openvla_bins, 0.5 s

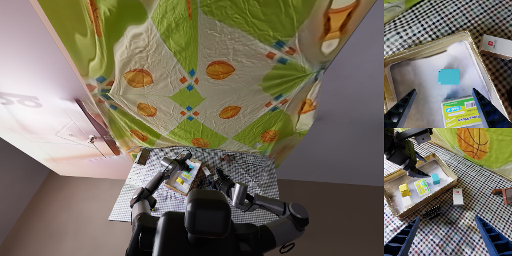R 156 341 1102, -34 -6 94, 87 -40 29, 79. L -40 311 1337, 39 19 90, 72 55 -43, 79. Camera 1338, 1 -63 -78

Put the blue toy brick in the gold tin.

128 128 128 128 128 128 202 127 128 127 128 127 127 203
